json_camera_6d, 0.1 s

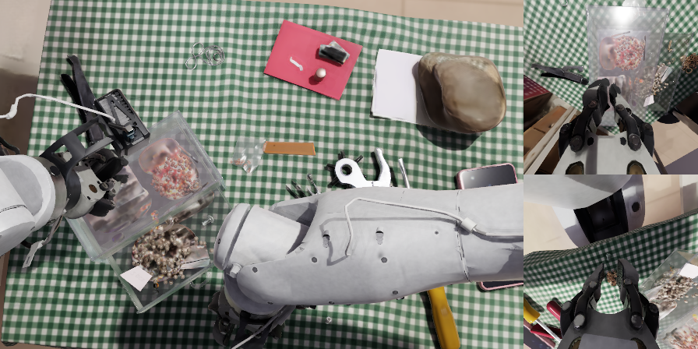R -28 209 868, -15 55 82, -93 -36 7, 21. L -190 3 848, 34 -10 93, 59 79 -13, 0. Camera 941, 0 -17 -99
{"right": {"position": [-0.028, 0.209, 0.868], "rotation": [-0.336, 0.753, -0.565, -0.930, -0.362, 0.070], "gripper": 0.021}, "left": {"position": [-0.190, 0.003, 0.848], "rotation": [0.728, -0.599, -0.334, 0.594, 0.794, -0.130], "gripper": 0.000}}

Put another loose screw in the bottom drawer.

{"right": {"position": [-0.025, 0.214, 0.869], "rotation": [-0.307, 0.756, -0.578, -0.940, -0.334, 0.062], "gripper": 0.023}, "left": {"position": [-0.191, 0.006, 0.850], "rotation": [0.731, -0.600, -0.324, 0.593, 0.794, -0.134], "gripper": 0.000}}
